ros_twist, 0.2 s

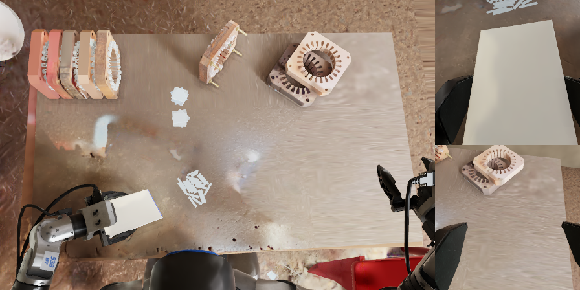R 232 -366 244, 79 13 -60, 16 -99 -1, 82. L 159 161 47, 23 -75 -62, -95 -30 1, 76. Camera 146 -3 860, 20 -5 -98, -1 -100 5

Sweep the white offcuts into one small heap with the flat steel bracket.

right_twist: {linear: {x: 0.000, y: 0.000, z: 0.000}, angular: {x: 0.00, y: 0.00, z: 0.00}}
right_gripper: {position: 0.082}
left_twist: {linear: {x: -0.011, y: 0.026, z: 0.002}, angular: {x: 0.00, y: 0.00, z: 0.10}}
left_gripper: {position: 0.061}
